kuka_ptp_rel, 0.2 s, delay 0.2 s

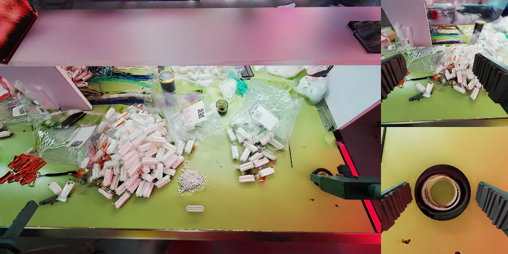R joints -89 71 90 -92 13 69 17, 486 -373 27, 43 0 -90, 0 -100 0, 80. L joints 117 97 -90 -121 27 28 -23, 356 465 262, 92 -2 -38, -2 -100 -2, 80. Camera 324 83 658, 50 2 -87, 2 -100 -2

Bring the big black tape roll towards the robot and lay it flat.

R: PTP_REL {A1 -0.15, A2 0.11, A3 0.12, A4 0.25, A5 0.03, A6 -0.48, A7 0.15}
R: GRIP(39.7)
